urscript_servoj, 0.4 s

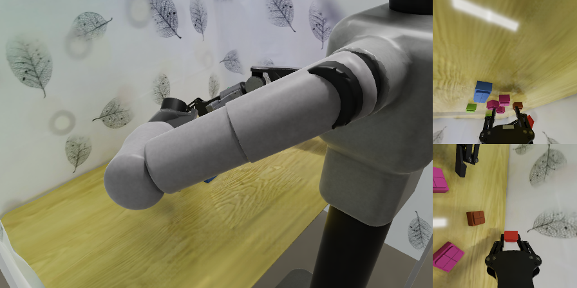R joints 36 22 -42 -67 -38 -7 28, 624 -40 71, 67 55 -50, 55 8 83, 31. L joints -54 43 77 -90 129 -37 16, 472 57 47, 33 -55 -77, 86 50 1, 52. Camera -182 620 632, 60 -59 -54, -70 -71 0
servoj([0.6205, 0.3916, -0.7367, -1.1722, -0.6605, -0.1201, 0.4821]) # right
rq_move(141) # right
servoj([-0.9485, 0.7537, 1.3510, -1.5732, 2.2504, -0.6434, 0.2742]) # left
rq_move(65) # left

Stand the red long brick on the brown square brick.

servoj([0.5914, 0.3645, -0.6384, -1.2426, -0.5038, 0.0867, 0.6540]) # right
rq_move(161) # right
rq_move(70) # left
